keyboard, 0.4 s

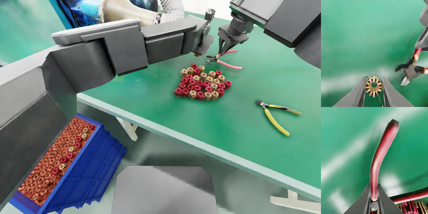R 269 369 485, -12 99 -4, 50 2 -87, 10. L 160 351 479, 34 79 52, 83 0 -55, 25. Base. Camera 407, 0 87 50, 100 0 0

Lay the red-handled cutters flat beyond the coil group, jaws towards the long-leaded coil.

R> a1 f8 x10 L> x11
